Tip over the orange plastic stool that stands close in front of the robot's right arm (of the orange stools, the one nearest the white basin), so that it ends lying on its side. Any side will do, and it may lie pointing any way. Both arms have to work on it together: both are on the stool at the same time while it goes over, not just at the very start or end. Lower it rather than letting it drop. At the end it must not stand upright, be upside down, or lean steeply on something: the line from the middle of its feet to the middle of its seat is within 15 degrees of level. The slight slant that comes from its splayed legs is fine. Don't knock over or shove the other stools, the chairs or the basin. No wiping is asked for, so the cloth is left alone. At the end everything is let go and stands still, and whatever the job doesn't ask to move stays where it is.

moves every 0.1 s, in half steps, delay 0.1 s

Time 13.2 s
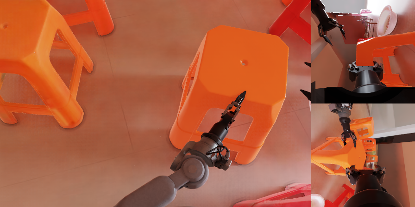C564 R602669353445540573476409533097e651632207 L571706356559505581499600495081e450709246

R458506511502500500500 L440484525500508500490
R450508514504500502500 L429482531500506500490
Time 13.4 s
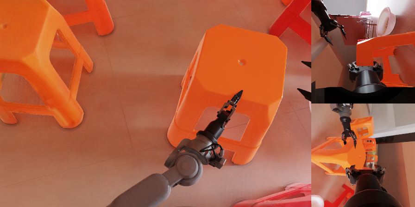C564 R599669355446540574476408532097e651632209 L567706357562505578499600494081e445708247

R450508512 L429482533500504500490e435472518
R452510512504498502500 L431484532502506500490e435470518
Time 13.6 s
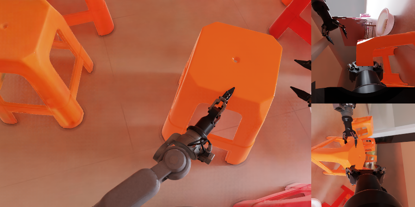C564 R594670356445539574477408531097e652632211 L559705360564506577498600494081e438705248

R452508514505498505500 L432488530502508500490
R454512512503498504500 L434488530502506498490
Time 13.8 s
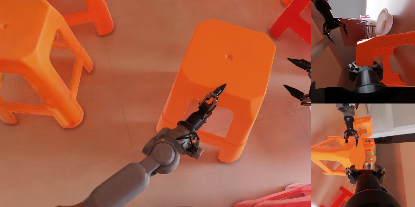C564 R590670358445536575479407529097e652632213 L553705362567506574498600494081e433703249

R456522513505498505500 L431488534502506498490
R456534515507498505500 L427488535502506498490
